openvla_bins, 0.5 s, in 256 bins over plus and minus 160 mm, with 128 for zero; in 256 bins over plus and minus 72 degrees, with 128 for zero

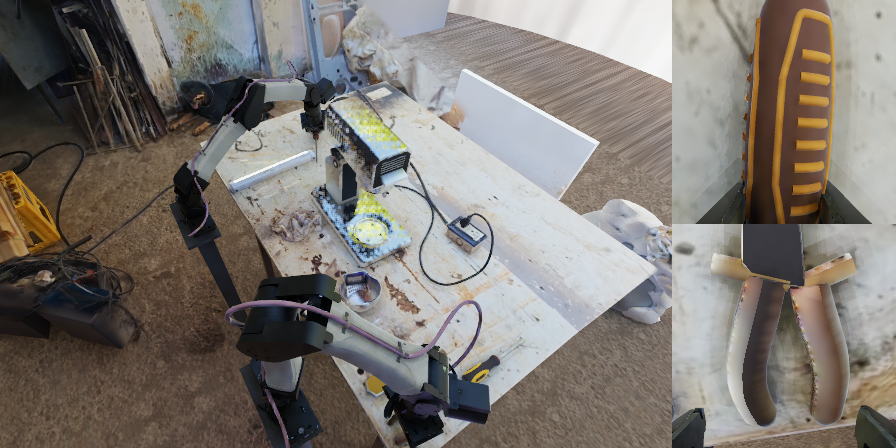R 145 388 699, 3 65 76, 38 70 -61, 61. L -81 -372 1388, 2 29 96, 99 -14 2, 26. Camera 841, 0 -65 -76

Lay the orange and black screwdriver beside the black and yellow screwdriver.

82 38 164 149 123 55 168 109 156 64 121 150 117 0
